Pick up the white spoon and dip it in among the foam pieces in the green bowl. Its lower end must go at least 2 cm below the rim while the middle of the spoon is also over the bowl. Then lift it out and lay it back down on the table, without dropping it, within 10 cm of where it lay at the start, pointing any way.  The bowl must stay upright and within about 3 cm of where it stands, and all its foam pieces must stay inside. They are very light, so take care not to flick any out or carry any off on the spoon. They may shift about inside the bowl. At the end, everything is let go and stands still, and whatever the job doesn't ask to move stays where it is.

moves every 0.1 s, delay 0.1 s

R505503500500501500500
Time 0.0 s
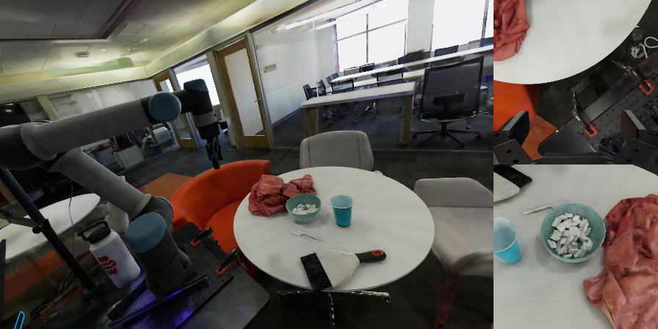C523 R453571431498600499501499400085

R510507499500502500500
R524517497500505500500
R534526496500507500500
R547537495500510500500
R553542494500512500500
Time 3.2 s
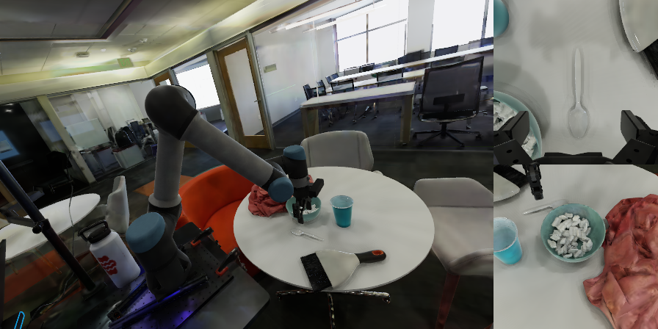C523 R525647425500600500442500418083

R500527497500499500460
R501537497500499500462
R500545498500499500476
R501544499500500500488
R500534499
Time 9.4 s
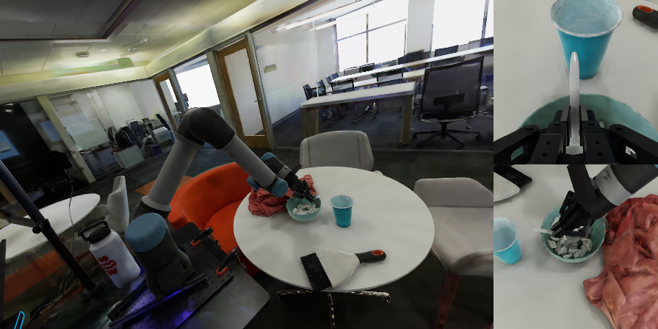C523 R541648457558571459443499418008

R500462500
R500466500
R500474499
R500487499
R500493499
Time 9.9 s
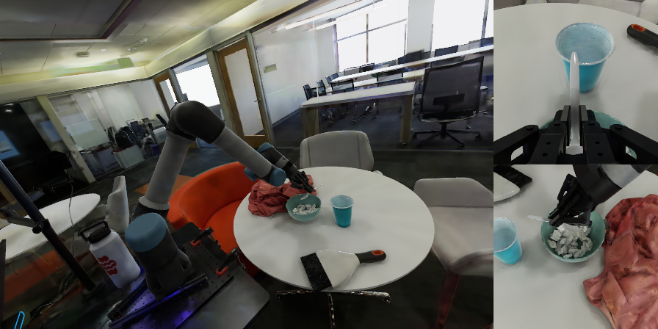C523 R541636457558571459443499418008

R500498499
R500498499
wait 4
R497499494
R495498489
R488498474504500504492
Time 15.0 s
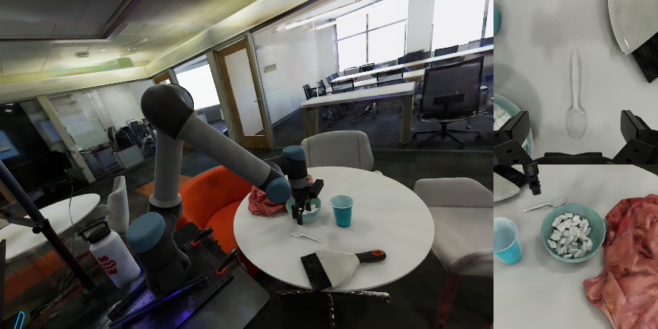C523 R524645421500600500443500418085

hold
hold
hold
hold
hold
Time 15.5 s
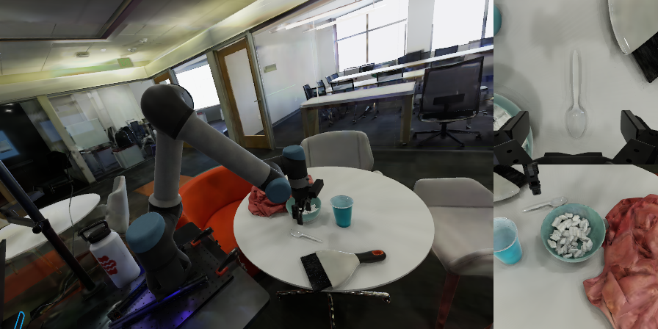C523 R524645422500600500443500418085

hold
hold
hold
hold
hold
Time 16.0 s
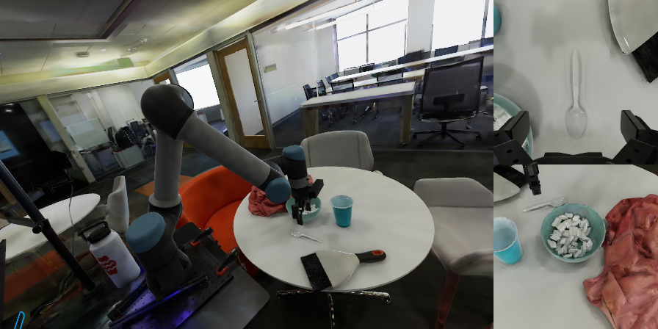C523 R524645422500600500443500418085

done
